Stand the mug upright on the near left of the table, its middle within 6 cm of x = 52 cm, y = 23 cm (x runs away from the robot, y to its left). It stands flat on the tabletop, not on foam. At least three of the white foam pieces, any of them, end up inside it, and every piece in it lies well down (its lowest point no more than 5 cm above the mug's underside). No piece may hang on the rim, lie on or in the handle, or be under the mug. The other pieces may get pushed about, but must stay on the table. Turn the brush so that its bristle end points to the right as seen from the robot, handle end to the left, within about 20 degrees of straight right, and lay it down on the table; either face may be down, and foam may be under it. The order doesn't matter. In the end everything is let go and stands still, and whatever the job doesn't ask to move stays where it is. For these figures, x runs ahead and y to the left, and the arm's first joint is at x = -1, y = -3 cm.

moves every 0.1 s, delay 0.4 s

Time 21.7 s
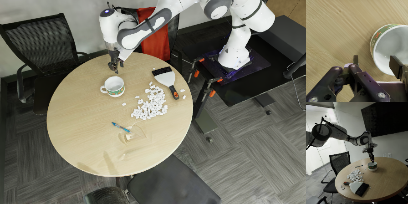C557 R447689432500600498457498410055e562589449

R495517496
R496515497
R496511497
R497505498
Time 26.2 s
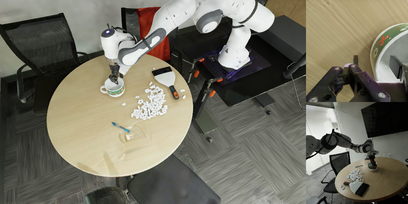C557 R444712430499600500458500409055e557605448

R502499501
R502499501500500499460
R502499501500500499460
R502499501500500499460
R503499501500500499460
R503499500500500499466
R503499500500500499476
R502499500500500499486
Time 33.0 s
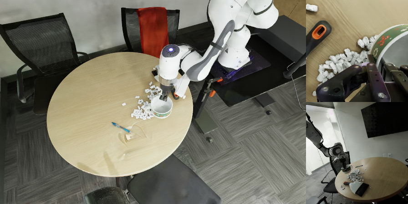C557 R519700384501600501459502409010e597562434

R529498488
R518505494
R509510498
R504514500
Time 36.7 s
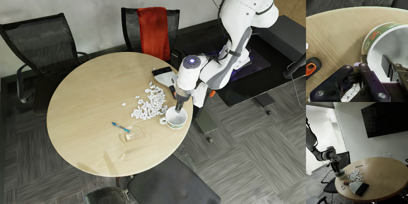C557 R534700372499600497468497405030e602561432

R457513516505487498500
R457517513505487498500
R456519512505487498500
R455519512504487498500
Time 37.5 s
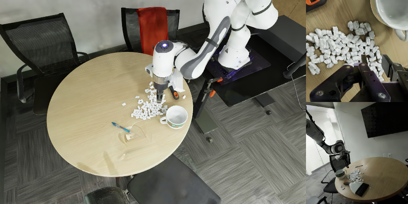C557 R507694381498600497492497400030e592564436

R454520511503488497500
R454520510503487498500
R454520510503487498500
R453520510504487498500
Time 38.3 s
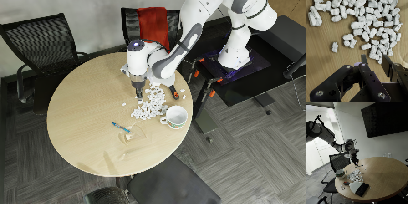C557 R477699387498600497518497402030e575580436

R473518506504492498500
R475516505504492498500
R479515505504494498500
R482515506504495498500
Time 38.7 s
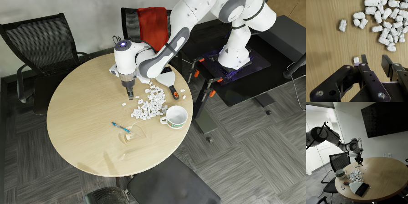C557 R466701390499600497526497404030e569589437

R485515505504495499500
R487514505504496499500
R490514505504496499500
R491513505504496498500
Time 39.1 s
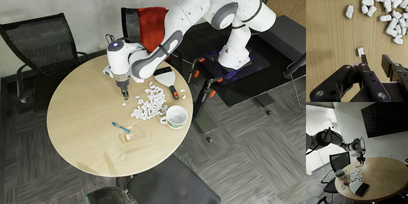C557 R459702391499600497532497405030e564596438

R492513506504496498500
R492513506504497498500
R494513505504498499500
R497513505504498499500
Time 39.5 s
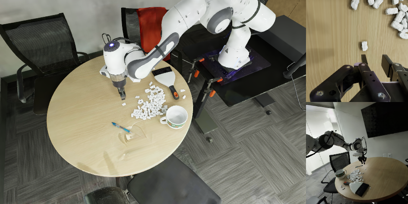C557 R455703391499600497536497407030e562602438

R500512504504499499500
R503511504504499498500
R504511504504499498500
R504510504504499498500
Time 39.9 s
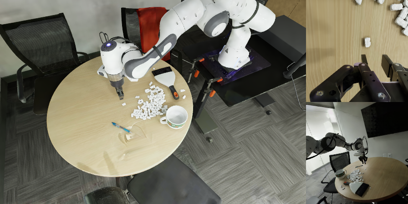C557 R452703392499600497538497407030e560606439

R503510503503500499500
R501507502
R500504501
hold
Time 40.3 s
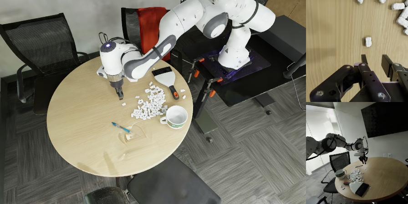C557 R452705392500600498539498408030e560608439

hold
R501498500
hold
hold
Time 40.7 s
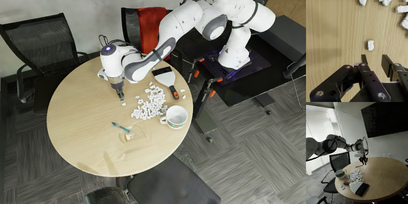C557 R452707393500600500539500408030e559610439

hold
hold
hold
hold
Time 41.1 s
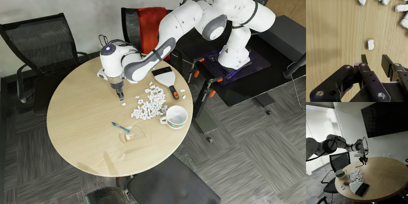C557 R452707393500600500539500408030e559611439

hold
R504514499500495500500
R505525499500492500500
R505533498500489500500
R502533498500489501500
R498531498499492502500
R495526498499495502500
R493521498499496503500
R492516498499497503500
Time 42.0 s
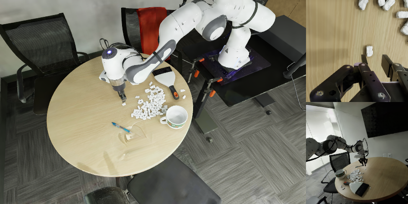C557 R455713392502600501544500410030e559612439

R490514498499497503500
R490513497499497503500
R489513497498497503500
R489511497498497503500
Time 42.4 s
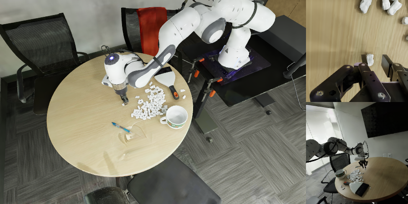C557 R456719393503600501546500411030e559615438

R489511497498498503500
R489511497498498503500
R489509496498498503500
R489508496498498503500
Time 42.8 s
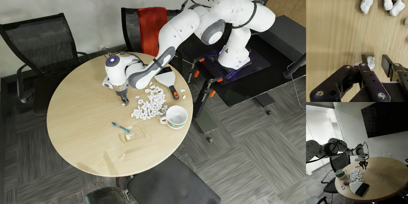C557 R457722393503600502547500412030e559617438

R490506496498498503500
R490505496498498503500
R490504496499498503500
R490504496499498503500
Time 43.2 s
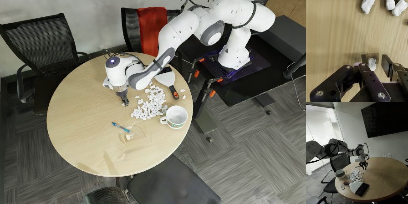C557 R456723393503600502547500412030e559618438

R491505497499498503500
R494504499
R496503500
hold
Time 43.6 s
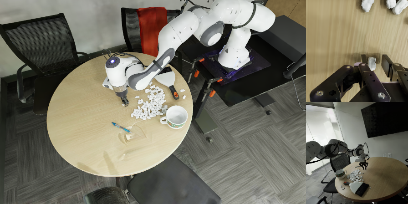C557 R456723392502600501547500412030e559619438

hold
hold
R502499500
R502499500
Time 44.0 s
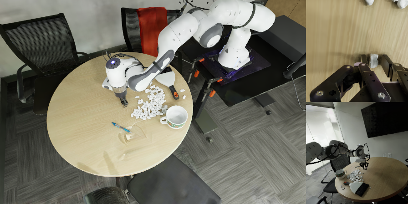C557 R454725392500600500548500413030e558621439

R502499501
R502499501
R502499501
R502499501
R502499501
R502499501500500499469
R502499501500500499469
R502499501500500499471
R502499501500500499481
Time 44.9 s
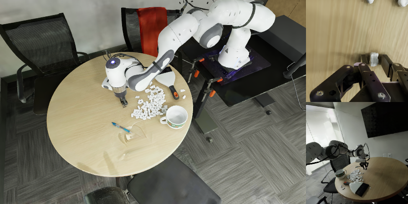C557 R453725392500600500549500413030e558622439

R502499501500500499489
R502499500500500499489
R502499500500500499489
R502499501
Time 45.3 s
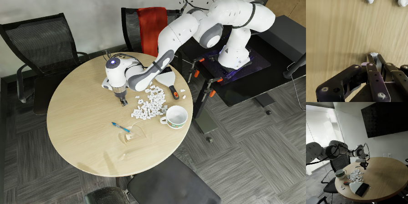C557 R453725392500600500549500413010e558622439

R502499501
R502499500
hold
R503483499
R505467498
R518462494
R532463489
R542470486
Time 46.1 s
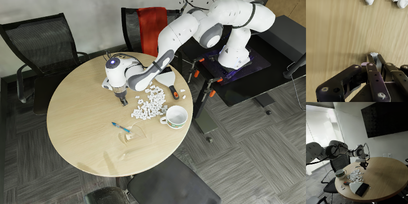C557 R454724392501600500549500413011e559619439

R548477484
R550482485
R550485486
R549485487500502503490
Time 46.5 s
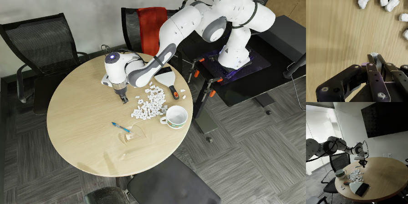C557 R457715390501600500549499413011e560611438

R549484487500502503490
R547483487500502503490
R547482486500502503490
R546482486500502504490
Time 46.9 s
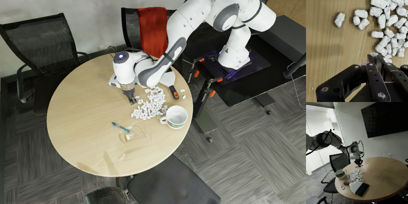C557 R470710384503600500550499414011e566596435

R544483485500502504490
R544483485500502504490
R543483485500502504490
R542483485500502504490
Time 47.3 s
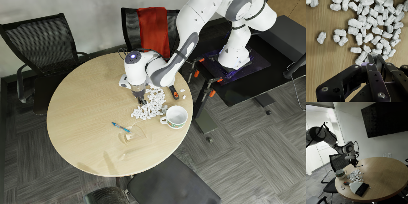C557 R486705379504600500550498413011e575583433

R542484484500501505490
R542486483500501505490
R541488483500501505490
R541490483500501505490
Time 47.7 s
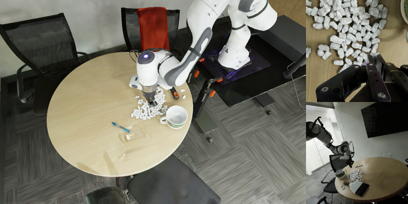C557 R498701375504600500549498413011e581575433

R540492482500501505490
R540494482500501505490
R539501481500500505490
R539507481500500505490
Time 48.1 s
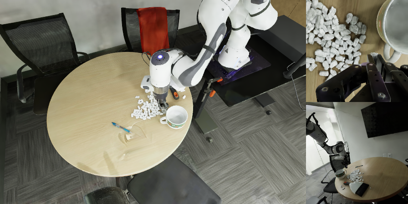C557 R512698371505600500549498413011e588569433

R535511481499500505490
R523521485499501505490
R511527488499501505490
R501529491499501505490
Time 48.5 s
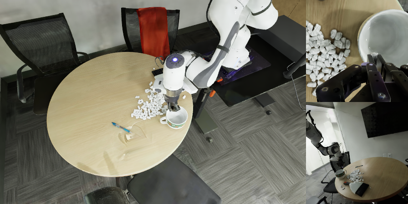C557 R526697367505600501549499413011e594565433

R495530490499500505490
R493526489499500504490
R493523487498500504490
R493519486498500504490
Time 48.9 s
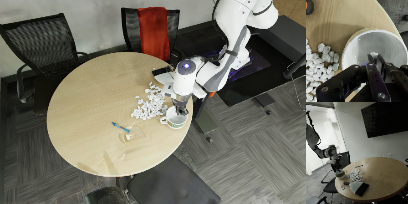C557 R535703365504600502549499413011e597565431

R492517485498500504490
R492515485498500504490
R492513485498500504490
R492513484498500504490
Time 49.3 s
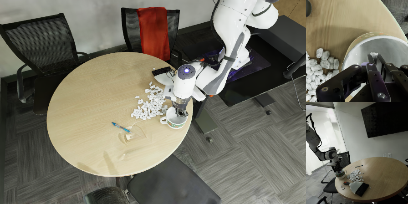C557 R535710366503600502549500413011e596567429

R492513484498500503490
R492512484498500503490
R491510483497500503490
R491508483497500504490
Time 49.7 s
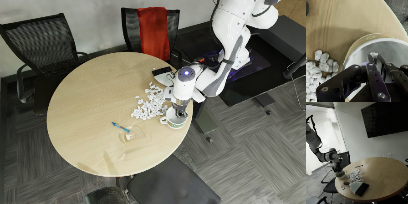C557 R536712366503600502549501413011e595568428

R490507483497500504490
R491506483497500503490
R491506484498500503490
R492505486498501502490
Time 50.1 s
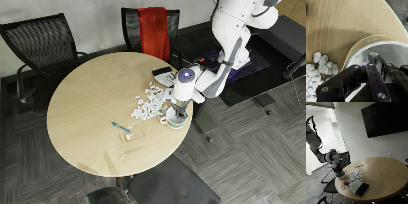C557 R536714366503600503549501413011e594569427

R494504491
R495503495
R497501499
hold
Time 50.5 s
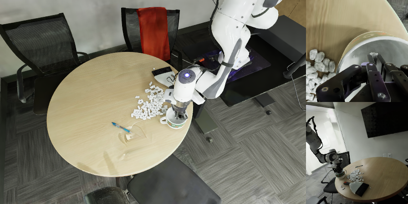C557 R535715364502600501549500413011e594570426

R501498501
R502498501
R502498501
R502498501
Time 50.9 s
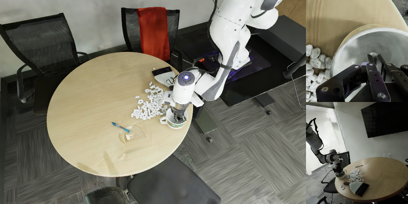C557 R533716362500600500548500412011e593572425

R502498502
R502498502
R502498502
R502498502
R502498502500500500514
R502497502500500500513
R502480502500500500513
R502463502500500500506
R498447506501504500500
